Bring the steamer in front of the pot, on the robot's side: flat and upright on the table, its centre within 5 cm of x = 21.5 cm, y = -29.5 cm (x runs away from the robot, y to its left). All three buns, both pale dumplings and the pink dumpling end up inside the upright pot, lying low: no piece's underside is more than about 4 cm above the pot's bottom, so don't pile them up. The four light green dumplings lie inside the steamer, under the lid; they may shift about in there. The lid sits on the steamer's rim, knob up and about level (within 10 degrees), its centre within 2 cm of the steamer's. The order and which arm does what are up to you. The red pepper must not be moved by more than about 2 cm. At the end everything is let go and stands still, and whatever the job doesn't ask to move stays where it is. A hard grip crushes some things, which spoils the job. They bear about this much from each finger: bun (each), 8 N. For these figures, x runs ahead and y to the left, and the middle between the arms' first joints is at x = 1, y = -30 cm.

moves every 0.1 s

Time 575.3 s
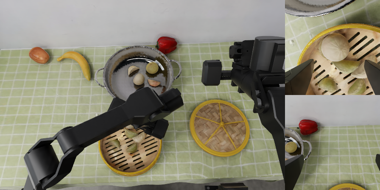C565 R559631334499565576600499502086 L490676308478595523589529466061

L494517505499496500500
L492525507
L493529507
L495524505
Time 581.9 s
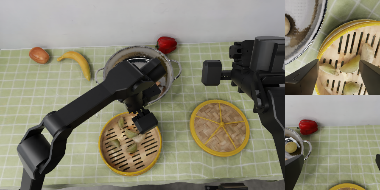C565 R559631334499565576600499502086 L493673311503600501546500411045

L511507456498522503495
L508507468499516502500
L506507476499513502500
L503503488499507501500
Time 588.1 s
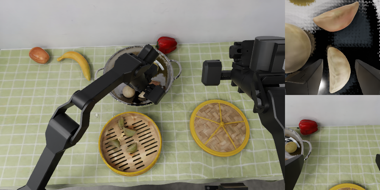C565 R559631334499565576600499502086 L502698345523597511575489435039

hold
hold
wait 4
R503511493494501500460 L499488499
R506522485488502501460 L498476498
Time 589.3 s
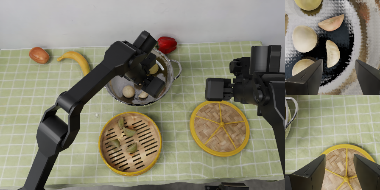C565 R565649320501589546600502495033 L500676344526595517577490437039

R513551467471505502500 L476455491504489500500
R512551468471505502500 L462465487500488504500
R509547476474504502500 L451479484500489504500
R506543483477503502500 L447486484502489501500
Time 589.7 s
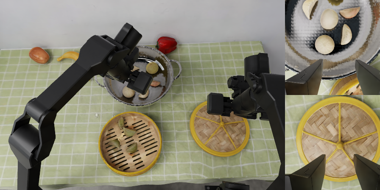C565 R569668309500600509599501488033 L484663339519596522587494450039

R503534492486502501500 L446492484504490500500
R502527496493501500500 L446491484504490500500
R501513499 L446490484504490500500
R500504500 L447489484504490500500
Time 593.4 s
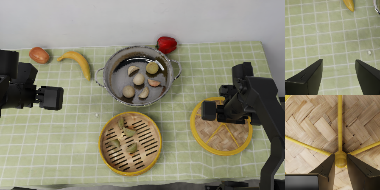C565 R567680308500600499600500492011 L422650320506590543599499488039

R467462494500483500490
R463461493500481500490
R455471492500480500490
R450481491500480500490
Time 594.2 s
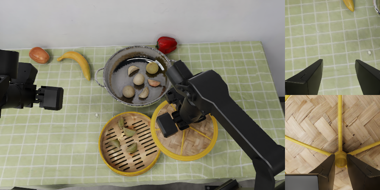C565 R529666301501600499589500545011 L422650320506590543599499488039

R444499491500481501490
R444499490500481500490
R445498490501481500490
R445499490501481500490
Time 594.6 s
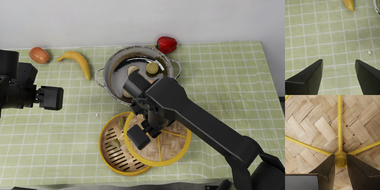C565 R507666296501600499574500567011 L422650320506590543599499488039

R453501492500483500490
R460502493500486500490
R472504495500490500490
R478506496500492500490
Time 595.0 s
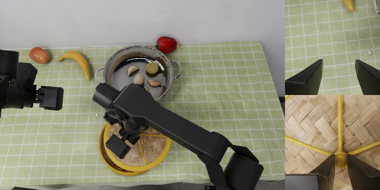C565 R492668293501600499561500579011 L422650320506590543599499488039

R483507498500493500490
R482509498500493500490
R489505498500495500490
R496501499
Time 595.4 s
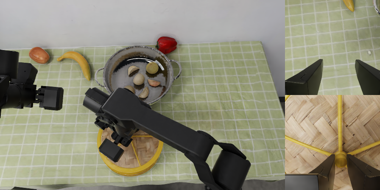C565 R487670292501600499555500584011 L422650320506590543599499488039

hold
hold
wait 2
R499504499
R499508497
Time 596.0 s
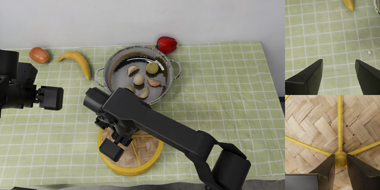C565 R487671292501600499554500584011 L422650320506590543599499488039

R499509498
R500507499
R500506500
R500506500
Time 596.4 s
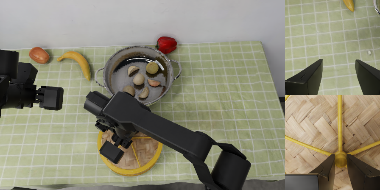C565 R487674292501600499554500584011 L422650320506590543599499488039

R500504500
hold
hold
hold
R501500500500500500521
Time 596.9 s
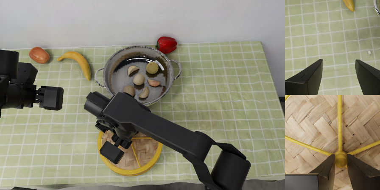C565 R487675292501600499554500584012 L422650320506590543599499488039

R500500500500500500521
R504490499500501500519
R508479498
R519470502504508503500
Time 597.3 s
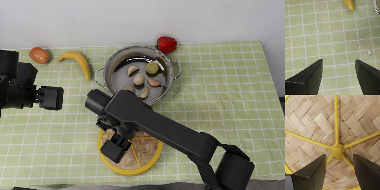C565 R489669292500600500556500583031 L422650320506590543599499488039

R529468507507515504500
R539476515508518505500
R545484519508518505500
R549489522508518505500
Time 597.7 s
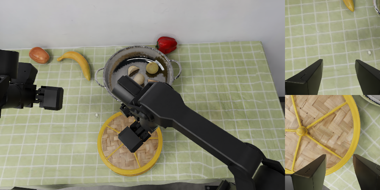C565 R505660298495599512574496567031 L422650320506590543599499488039

R549490522508517504500
R548491522508517504500
R548490522508517505500
R548490522508517505500
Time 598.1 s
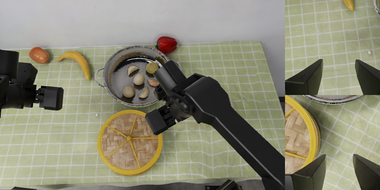C565 R524656308494597524589495545031 L422650320506590543599499488039

R548489522508517504500
R548490522508517504500
R548489522508516505500
R543491520507515504500
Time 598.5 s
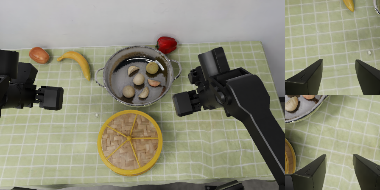C565 R544652317495593536597497522031 L422650320506590543599499488039

R538492517506513503500
R530494513504510503500
R525494511504508502500
R513496507503504501500
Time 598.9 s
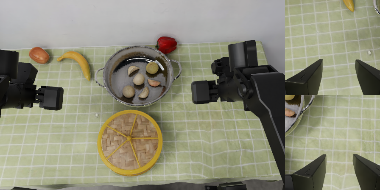C565 R555650322497591542600500508031 L422650320506590543599499488039

R504498503
hold
hold
hold
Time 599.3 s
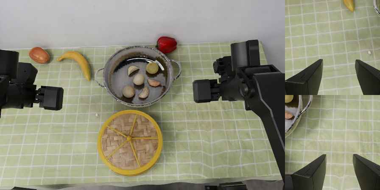C565 R556649323497590543600500507031 L422650320506590543599499488039

hold
hold
hold
hold
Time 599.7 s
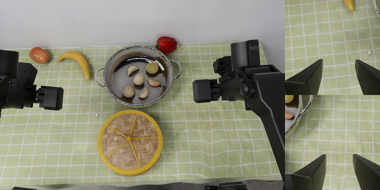C565 R556649323497590543600500508031 L422650320506590543599499488039

hold
hold
hold
hold
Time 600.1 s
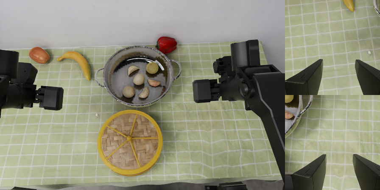C565 R556649323497590543600499508031 L422650320506590543599499488039

done
